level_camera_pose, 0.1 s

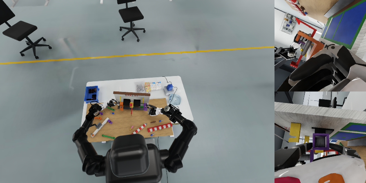R 88 1122 466, -84 -1 54, 4 100 9, 29, tips -25 119 189, -26 169 196, -32 130 140, -50 131 137, -69 135 136. L -192 1128 495, 97 23 2, -11 39 91, 0, tips 24 135 185, 25 160 190, 33 132 138, 50 134 137, 68 137 134. Camera 1314, 0 87 49, 100 0 0
R522780367416499554504600509029t500500500i500500500m500500500r500500500l500500500 L452782374597523502489539591000t500500500i500500500m500500500r500500500l500500500

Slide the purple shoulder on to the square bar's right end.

R521780367416499554504600509000
